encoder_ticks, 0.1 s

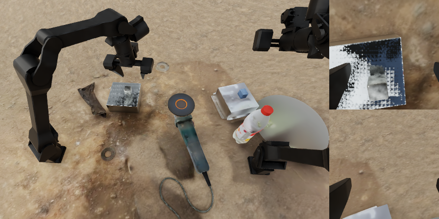R joints -1 69 73 -45 -1 0, 345 -385 288, 76 1 -65, 0 -100 -1, 86. L joints -40 118 107 -74 0 -34, 315 117 129, 6 -5 -100, -12 -99 4, 86. Camera -167 -40 659, 52 2 -85, 5 -100 0
2041,2828,2882,1536,2040,2046,86,1592,3392,3263,1203,2047,1666,86

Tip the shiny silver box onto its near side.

2041,2828,2882,1536,2040,2046,86,1584,3334,3218,1128,2049,1593,86
